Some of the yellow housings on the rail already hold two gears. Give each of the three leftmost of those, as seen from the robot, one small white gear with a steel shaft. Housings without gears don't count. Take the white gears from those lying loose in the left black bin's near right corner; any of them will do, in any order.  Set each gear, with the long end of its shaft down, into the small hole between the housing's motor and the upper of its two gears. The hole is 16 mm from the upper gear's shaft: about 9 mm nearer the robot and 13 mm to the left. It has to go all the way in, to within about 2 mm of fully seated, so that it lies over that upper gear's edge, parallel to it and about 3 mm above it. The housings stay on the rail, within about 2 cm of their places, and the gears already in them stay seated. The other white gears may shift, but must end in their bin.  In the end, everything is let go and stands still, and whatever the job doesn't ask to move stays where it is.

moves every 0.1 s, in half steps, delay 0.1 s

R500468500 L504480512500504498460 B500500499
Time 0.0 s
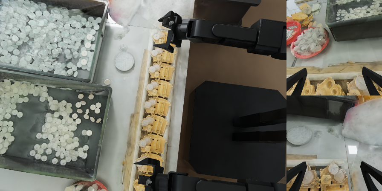C579 R513713353419555522517486598099e630687341 L491709215415552502512517598099e608686194

R498436500 L507454521499508496460
R516416498501500506500 L503442524500518498460
R538424501501500508500 L500448516497524496464
R551442507 L496464499496520497480
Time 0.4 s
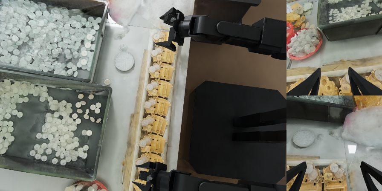C579 R517702351420556521517487598099e633687341 L494705219420559511525516595036e606685191

R562464512 L494462503496520499493
R566466510 L497466510495522495500
R572470509 L497466510495522495500
R573472506 L495466511496520497500
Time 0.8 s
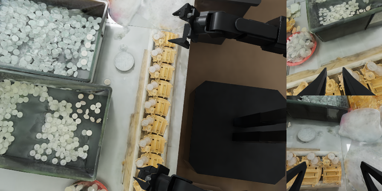C579 R530697352420556521517487598099e645686342 L494701221426564522541516590028e603682184

R571468507 L500470512495522495500
R571466507 L502474516495522495500
R571468507 L500476512492522497500
R571470505 L500480518493522495500
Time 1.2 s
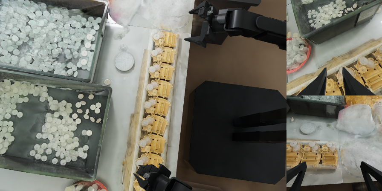C579 R544693351420556521517487598099e659683341 L496698224434568532556516581028e598678179

R571470505 L500484518493522493500
R571470505 L500486518493522495500
R571470507 L502492514491522495500
R569470505 L504500514491520493500
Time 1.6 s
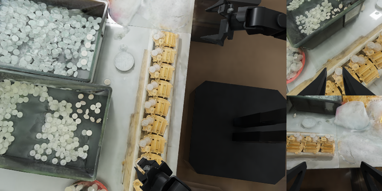C579 R558690351420556521517487598099e672678341 L498695230444573540570517569028e592675176

R543478504 L503498520489524491500
R513486504 L505498526487530492500
R495488505 L503496526487532492500
R495490507 L505500524487532492500
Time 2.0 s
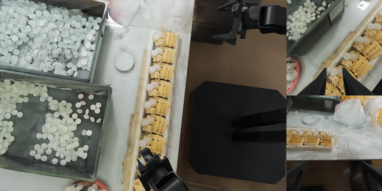C579 R565688351420556522517487598099e680674340 L500695236458579545585517550028e584670174

R495490507 L503502524483532494500
R495490507 L505502526483532494500
R495492505 L503498526485532494500
R496494501 L503498524485532496500
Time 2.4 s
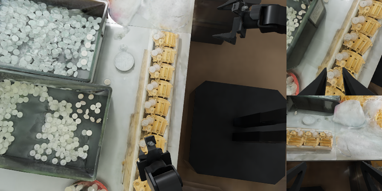C579 R564688352420556522517486598099e680674341 L503695242473585544595517525028e575665174

L503500524484532498500
L506502527483532496500
L506500531484532498500
L504498534484532500500
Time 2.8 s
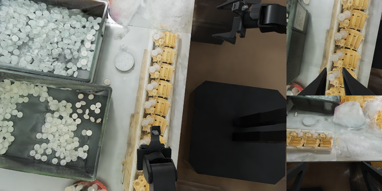C579 R564687352420555522517486598099e680675341 L504695245484591538599517500028e566659177

L507498541486532500500
L508498547486534502500
L508498545486534504500e449458525
L507498541484534504500e449454525
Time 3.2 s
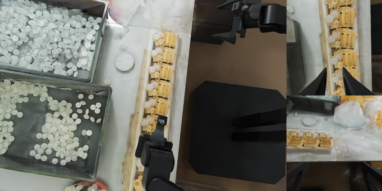C579 R564687352420555522517486598099e680675341 L507696252493594533595516475028e558654181

L504498528481532507500
L501500526487524506500
L504500530493522505500
L503500522496512503500e477472511
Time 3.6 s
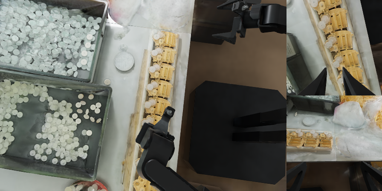C579 R564687352420555522517486598099e680675341 L509696256495597524587516454028e551648185

L498496518496508503500e474464505
L497494510491516507500
L497496508491514507500
L502496518495514507500
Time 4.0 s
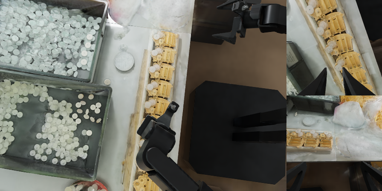C579 R564687352420555522517486598099e680675341 L509696259496598521583515447028e547643188

L500496518495514505500e477466509
L501494520498508502500e479468507
L493492505497504506500
L497494506
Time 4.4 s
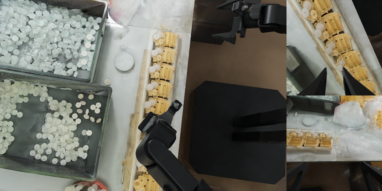C579 R564687352420555522517486598099e680675341 L510696260496598518579514441028e544640189

L499498506
L501498508
L501498508
L501500504
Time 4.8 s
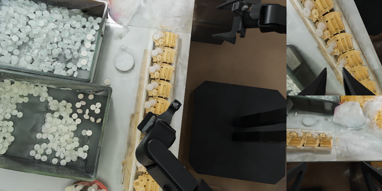C579 R564687352420555522517486598099e680675341 L510696261495598519579515441028e544640189

hold
hold
B505500500
B510500500
B515500500
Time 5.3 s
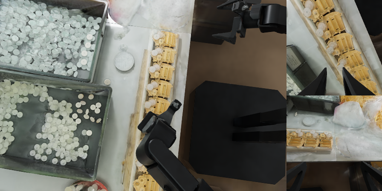C579 R564687352420555522517486598099e679675341 L509696261495598519579516441028e544640189

B519500500
B520499500
B520499500
B520499500
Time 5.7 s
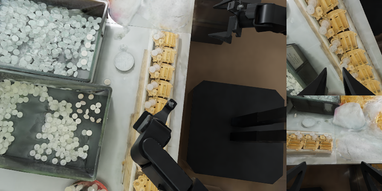C579 R559687352420555522517486598099e675675341 L505696261494598519579516441028e540640189

B520499500
B520499500
B520499500
B520498500
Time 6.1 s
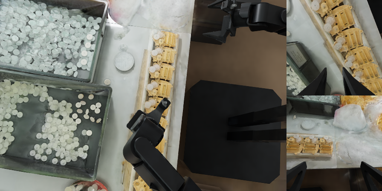C579 R555687353420555522517486598099e670675342 L500696262494598519579516441028e535640190

B520498500
B520498500
B520498500
B520499500
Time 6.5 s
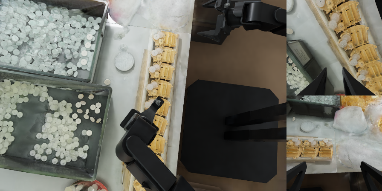C579 R550687354420555522517486598099e665675343 L495696263494598519579516441028e530640191

B520499500
B520499500
B520498500
B520498500
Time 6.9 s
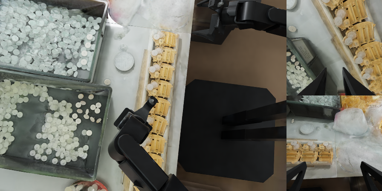C579 R545687354420555522517486598099e661675344 L491696263494598519579516441028e526640192

B520498500
B520498500
B520499500
B520499500
